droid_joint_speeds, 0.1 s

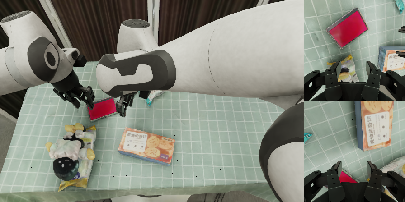R joints 3 27 33 -115 2 131 95, 452 111 114, -24 16 -96, -92 29 28, 50. L joints 48 2 -42 -139 -12 129 -21, 439 257 148, -17 -21 -96, -15 -96 24, 50. Camera 133 -2 756, 48 3 -88, 6 -100 0

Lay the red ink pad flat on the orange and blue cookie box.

[0.27, 0.57, -0.13, 0.78, -0.05, -0.34, 0.13, 0.41, 0.04, 0.35, 0.18, 0.11, -0.15, 0.18, -0.46, 0.42]
